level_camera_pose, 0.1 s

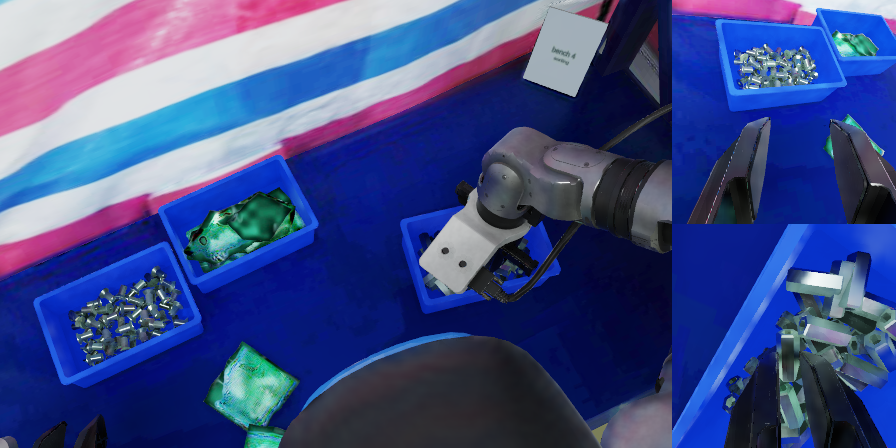R 152 730 262, -4 98 -20, -73 11 67, 11. L -218 640 81, 8 50 86, 93 -35 12, 34. Camera 768, 0 92 39, 100 0 0
R538683315496598480427511567011 L445660270508550586593465512034

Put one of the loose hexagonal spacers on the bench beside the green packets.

R538679315496598480427511567000
